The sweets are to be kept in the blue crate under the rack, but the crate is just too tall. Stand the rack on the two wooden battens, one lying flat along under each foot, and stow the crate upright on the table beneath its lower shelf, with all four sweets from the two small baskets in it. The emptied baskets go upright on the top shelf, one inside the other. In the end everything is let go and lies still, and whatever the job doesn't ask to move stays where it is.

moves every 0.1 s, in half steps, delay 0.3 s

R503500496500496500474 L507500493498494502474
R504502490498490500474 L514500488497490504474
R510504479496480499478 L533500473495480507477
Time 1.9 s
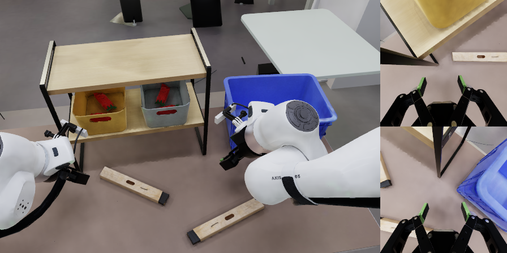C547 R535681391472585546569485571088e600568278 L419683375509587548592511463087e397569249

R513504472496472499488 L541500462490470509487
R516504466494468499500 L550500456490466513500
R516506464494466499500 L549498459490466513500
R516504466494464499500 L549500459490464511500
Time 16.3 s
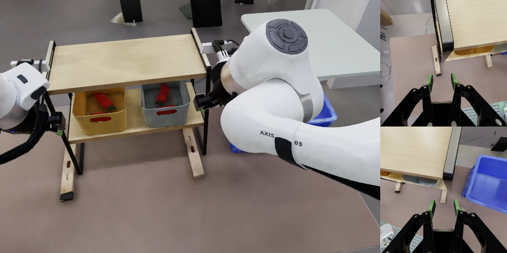C547 R517635395472583549590504544054e599570266 L417636374500589546600497505054e390572229

R495444532491490490500 L504448527492508501500
R492448535491496492500 L504454527492506499500
R493456541491506492482 L501458533490502498482
R492456547491512494482 L500462538490500500482
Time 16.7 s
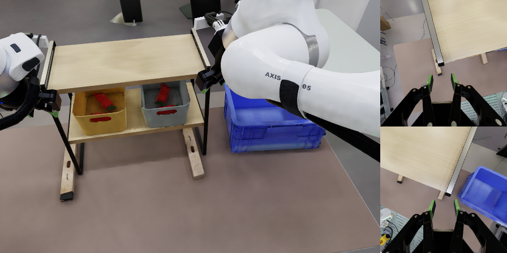C547 R517621401473588538582500558054e597569276 L418623379502591542600499497054e390571236

R489464553491520494486 L498466546490496500485
R485468556491526494500 L496468548488494498495
R486470561493530495500 L494474552488490498500
R486470562492530497500 L493476556488488498500
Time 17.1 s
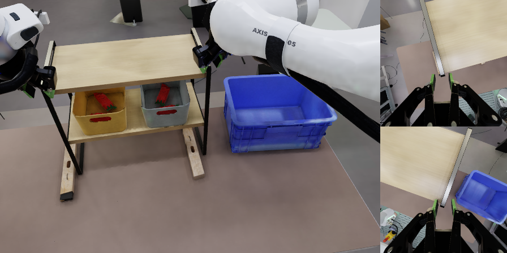C547 R515615410478591534585500552038e592569288 L417616386502593537600499497038e393569245

R489470555492528497500 L495480558488486500500
R488474547494524497500 L494482550488488500500
R489478531496518497500 L496486536492490499500
R493482515498510500500 L497488528494492497500
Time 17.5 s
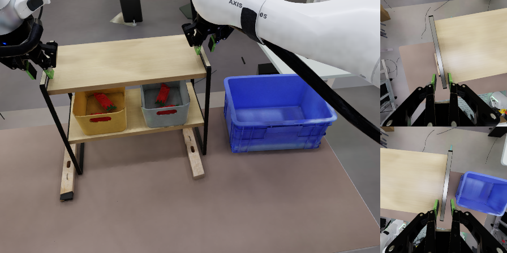C547 R513611423488594532594501533036e585573305 L416611397499596530600499506036e397570261

R499484506498506500500 L496490522494494499500
R500486502 L498492522494496499500
R498488502500504500500 L501494518496496499500
R497488504 L500492512
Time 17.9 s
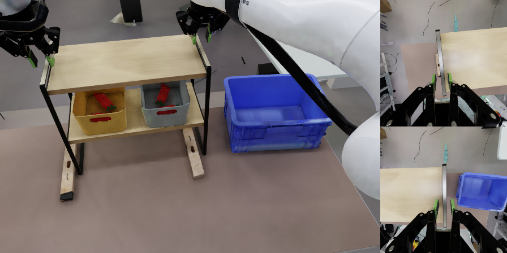C547 R511609430493595530598500522036e580578316 L414609405497597524599500514036e401573274

R500488500500502498500 L499492508498498498500
R500490498 L500494510496498497500
R499490496 L500496512496496499500
R501490496 L502496514
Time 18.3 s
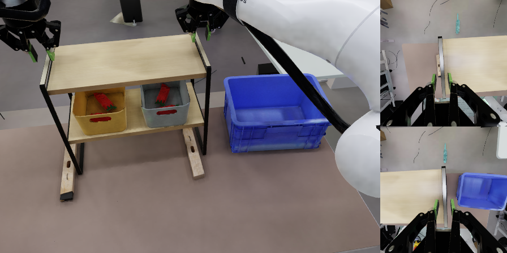C547 R511609431494595530598500520036e579580318 L413608409496597522599500517036e402575281

R501490496 L503496505
R501492496 L502496498
R501494496 L503496496
R502496498 L503498496
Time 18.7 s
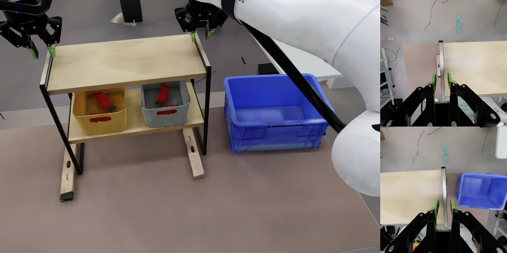C547 R511608431495595530598499520036e578580318 L413608412496598520598500519036e403577285

hold
hold
hold
hold
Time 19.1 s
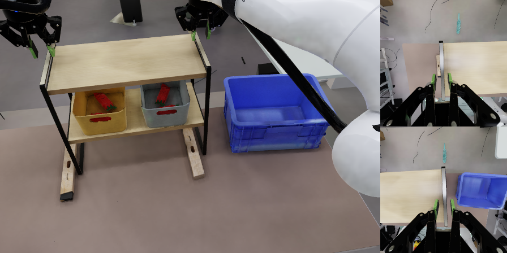C547 R511607431495595530598499520036e578580318 L413607412496598520598500519036e403577285

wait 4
R500520500 L500518500
R498538500 L500538500
R498544502 L500544502
R500536500 L500536502
R500518500500500502465 L498516500500498500464
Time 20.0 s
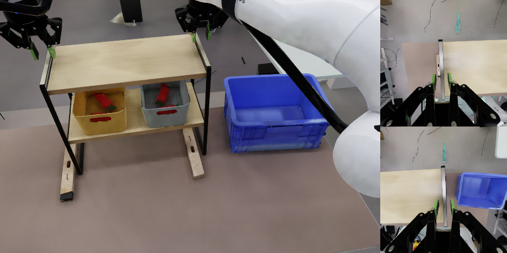C547 R511610431495595530598499520036e578580318 L413609411496598520598500518036e403577284

R498508500500500502465 L498506500500498500464
R498500500500500502468 L500500502500500500467
R498500502500500502478 L500500500500500500477
R500500502500500502488 L500500500500500502486
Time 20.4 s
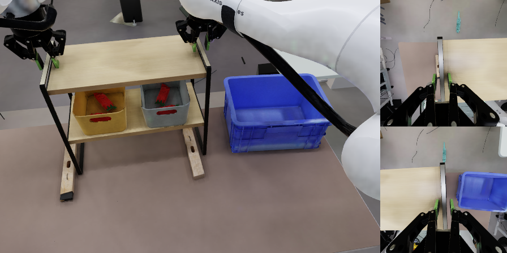C547 R511616431495595530598499520027e580578315 L413616411497598520598499519028e402576282

R500500502500500502488 L500500500500500502486
R500492502502500500488 L500494500500500502486
R500484502 L500486500
R498466500 L498468500
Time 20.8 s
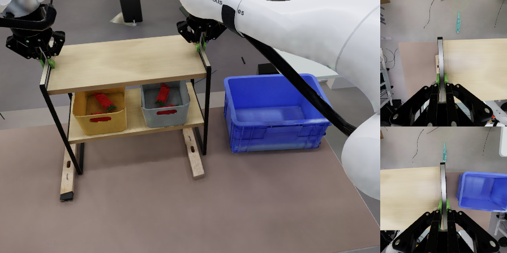C547 R511616431494595530598500520013e580578315 L413615411497598520598500519013e402576282

R498448498 L498450498
R492450476 L494450477
R487468457 L489468458
R483486441 L483486441
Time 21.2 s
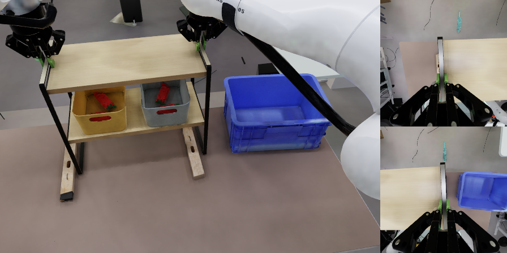C547 R511614431494595530598500520013e580578315 L413613411496598519598500519013e402576282

R485488445 L485486445
R490490460 L490488462
R492492472 L492490472
R494494477 L494492477
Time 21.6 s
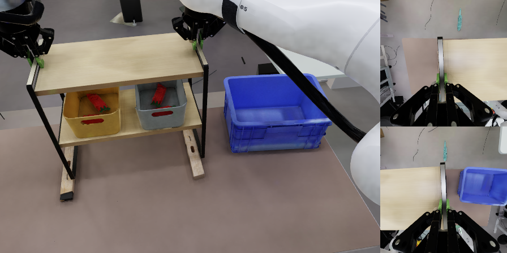C547 R508609421495595529598499520013e580576311 L411609402496598518598500519013e401573276

R494490477 L494490477
R493490479 L495486479
R496490487 L496488487
R497490493 L497488493
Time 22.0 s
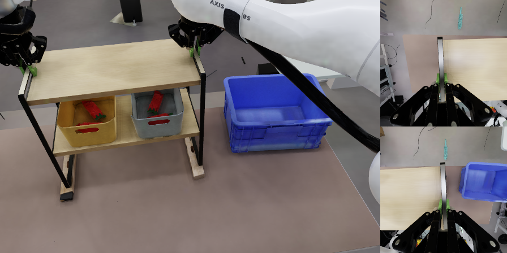C547 R506610414495595530598499520013e582574305 L409610394496598518598500519013e398571267

R499494496 L500492498
R500500498 L500496500
R500504498 L500502500
R498502500 L500502500
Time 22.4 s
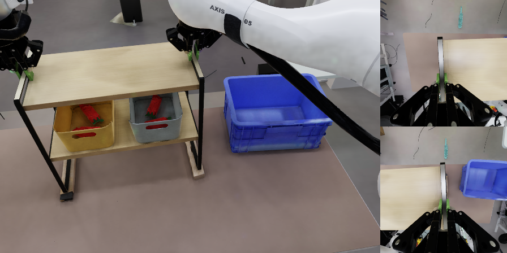C547 R506610412495595530598499520013e583573303 L408610392496598518598500519013e397570264

hold
hold
hold
hold
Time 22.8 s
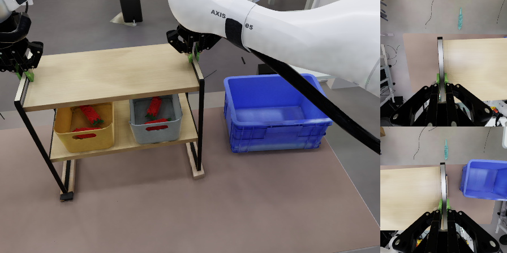C547 R506611412494595530598499520013e584572302 L408611392496598519598500519013e397570263

R498500500500500500526 L500500500500498500524
R498500500500500500526 L500500500500500500524
R498500500500500500525 L500500500500500500524
R502500500498500500515 L500500500500500500515
R502500500498500500506 L500500500500500498506
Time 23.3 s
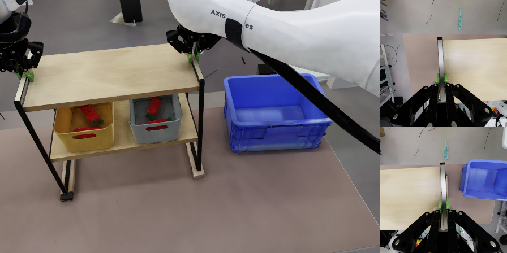C547 R505611412494595531598500520019e584572302 L408611392496598520598500519018e397570263

hold
hold
hold
hold
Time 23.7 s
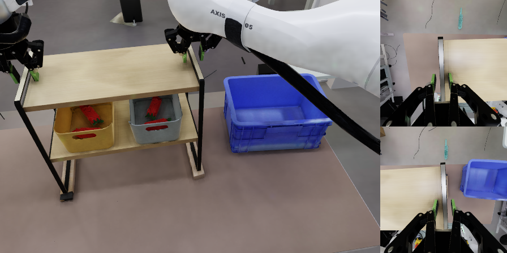C547 R505611412494595530598500519039e584572302 L408611392496598520598500519037e397570263

hold
hold
hold
R500494500 L500494500
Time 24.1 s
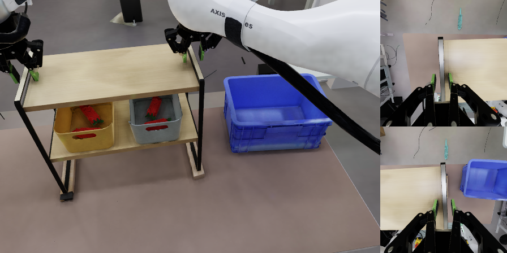C547 R505611411494595530598500520039e584572302 L408611392497598520598500519037e397570262

R500486500 L500488500
R511470498 L503470496499504504500
R521460495498502500500 L504456490501508506500
R544474493494504501500 L511462482504518515500
R560494490489506502500 L513482472505526519500
R568510491489506502500 L518496466505528521500
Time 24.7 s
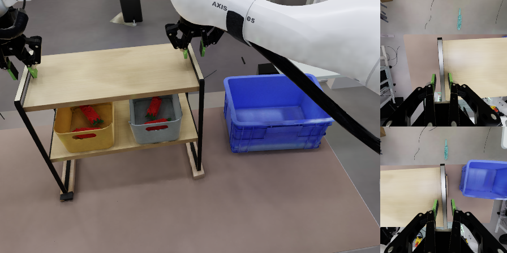C547 R507607411494595530598500519039e584572302 L408607391496598521599500517037e397570262

R565512486492504501500 L517498468507528519500
R561518486492504499500 L520500467507530519500
R561522488492504501500 L524504465507530519500
R560526490494502501500 L524506465507530517500
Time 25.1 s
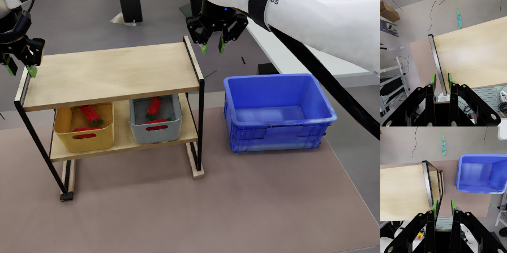C547 R519605410495597523599502515039e587571300 L412603386488596526599513498037e396569255

R561530488494502499500 L526510466507532517500
R557536487496502499500 L528514464507532517500
R554538491496502499500 L531514462508532515500
R556540491496502499500 L534518463508532515500
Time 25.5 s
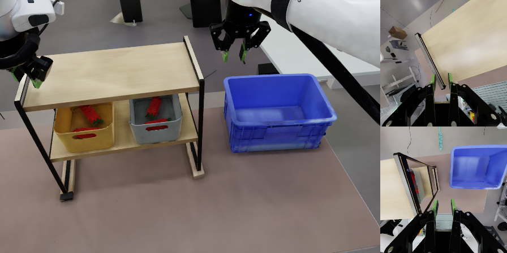C547 R534611407496598517599502512039e591570295 L418603378482592535592528473037e393569244

R557538489494502499500 L532520463508532515500
R556538491496502499500 L534524467508532515500
R556538491496502499500 L531526471508532513500
R555538489496502499500 L529528474508532515500
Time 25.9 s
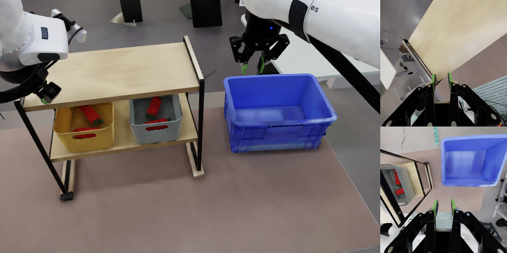C547 R544618406497599513599502511039e594569290 L425606371481588543580539455037e390571235

R557538489496502499500 L528530476508532515500
R558538491496502499500 L525530484505530517500
R557538489494502499500 L522532489505530517500
R555538489 L521534497507530517500
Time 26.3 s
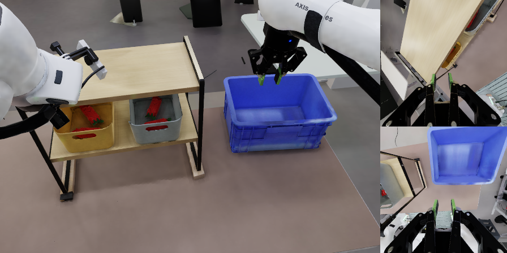C547 R556625404498600509600501509039e597568287 L432612365483584552562550439037e385573227

R556538491496502499500 L519534497507532517500
R559538489496502499500 L512538502507530519500
R552534492496502497500 L509534508505526517500
R533522495 L507522507504516511500
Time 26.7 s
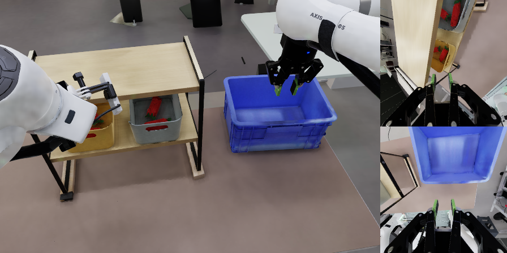C547 R568633402499600505600501508039e598568284 L437619362486580559539559429037e382575223

R525518494498500498500 L504518511503512509500
R527516494 L502518512503512509500
R531520495498502500500 L504524513503510507500
R523516496 L502516512503508505500
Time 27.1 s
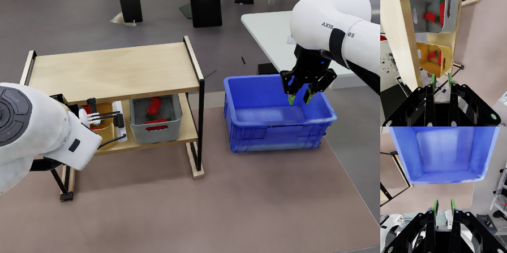C547 R577639400499600502600500507039e600568283 L439625363487576563521565427037e381575223

R513510496 L501506508
R509506497500500498500 L498506510
R509506497 L496510512
R509506497 L498512514
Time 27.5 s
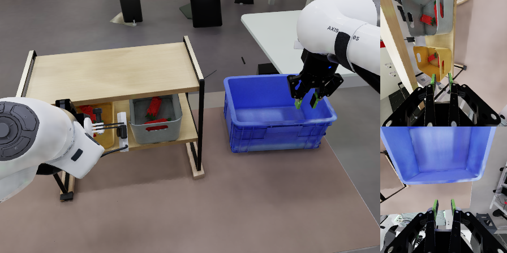C547 R582642400499600501600501506039e600568283 L440629365489575566513567426037e381575224

R511506498 L498510514
R510506500498500500500 L498508512
R508506499 L498504510
R504504501 L499502506
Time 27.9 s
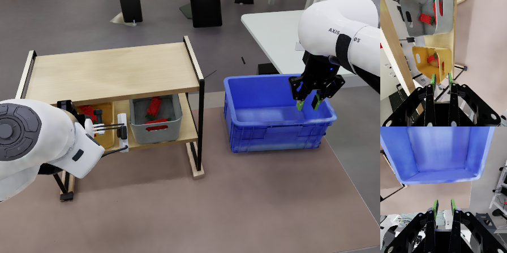C547 R583643399500600500600500506039e600568282 L440632367489575566512567426037e382574225

R500500500 L499498504
hold
hold
hold
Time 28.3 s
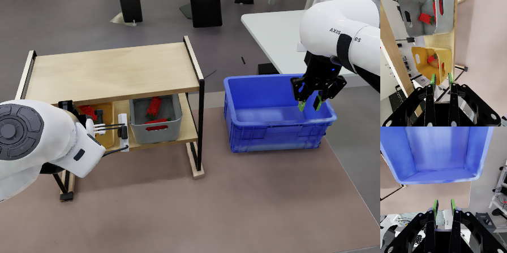C547 R585644399500600499600500506039e600568283 L440633368489575566512567426037e383574226

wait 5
L499506504
L496514510
L496528522
L495540528
L497540520494502499500
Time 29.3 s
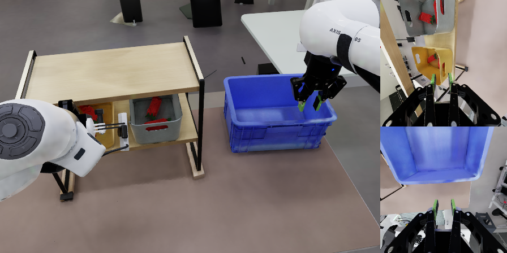C547 R584644399500600499600500506039e600568283 L439633369488574566513567427037e383574227

L498532510488502498500
L502516486474502496482
L505510468464500494482
L509506459459500493485
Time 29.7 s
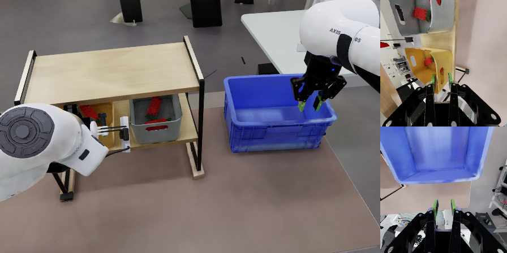C547 R585644399500600499600500506039e600568283 L438641373489576564512565425037e386572231

L508508461461502493495
L510510463461502493500
L510508463461502493500
L510506461463502494480
